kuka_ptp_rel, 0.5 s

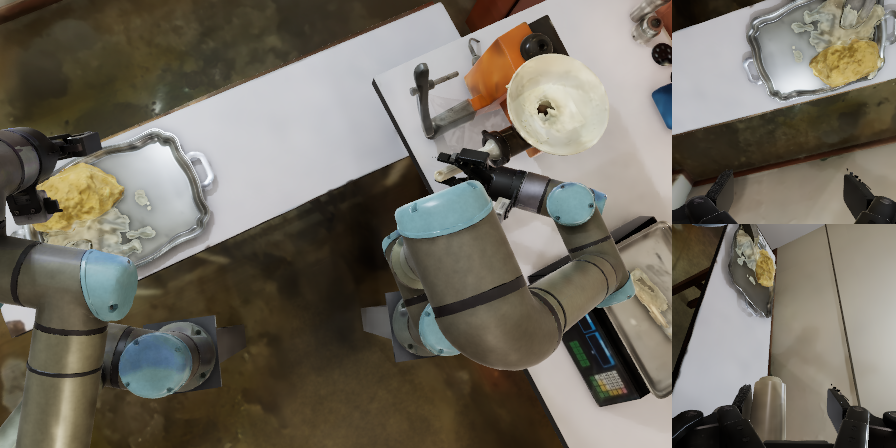R joints 13 -97 136 -70 -50 -51, 328 -335 358, 48 79 -38, 44 16 88, 65. L joints 73 -126 113 -103 -82 -15, 373 343 610, 45 1 -89, -2 100 0, 87. Camera 62 -4 1407, 16 -8 -98, -13 -99 6

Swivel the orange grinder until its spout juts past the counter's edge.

R: PTP_REL {A1 -1.17, A2 2.38, A3 -0.94, A4 0.05, A5 -2.86, A6 -2.23}
R: GRIP(64.4)
